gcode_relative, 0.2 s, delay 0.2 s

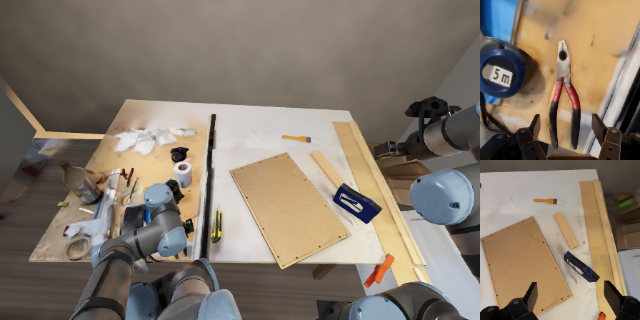R 372 -370 429, 48 -1 -88, 0 -100 1, 88. L 255 290 38, 0 0 -100, 38 -93 0, 73. Camera -86 56 899, 66 1 -75, 5 -100 3

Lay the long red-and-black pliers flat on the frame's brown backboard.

T2 G91 G1 X0.7 Y0.2 Z-3.8 A0.0 B0.0 C0.0 S72.2
